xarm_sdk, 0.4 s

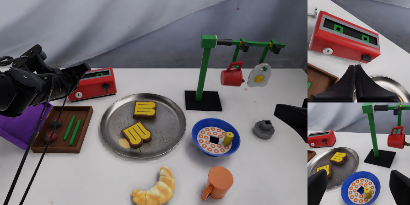R 268 -253 242, 82 47 -33, 41 -88 -24, 75. L 468 216 154, 83 -5 -56, 25 -86 45, 0. Camera 17 -5 497, 73 0 -68, -1 -100 -1
right.set_servo_cartesian([267.9, -253.1, 242.3, -143.7, -66.0, -8.9])
right.set_gripper_position(641)
left.set_servo_cartesian([468.3, 216.0, 153.6, 140.9, -44.1, 45.9])
left.set_gripper_position(0)

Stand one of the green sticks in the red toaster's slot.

right.set_servo_cartesian([267.9, -253.2, 242.2, -143.6, -65.9, -9.1])
right.set_gripper_position(649)
left.set_servo_cartesian([461.4, 157.7, 101.9, 157.8, -25.4, 9.7])
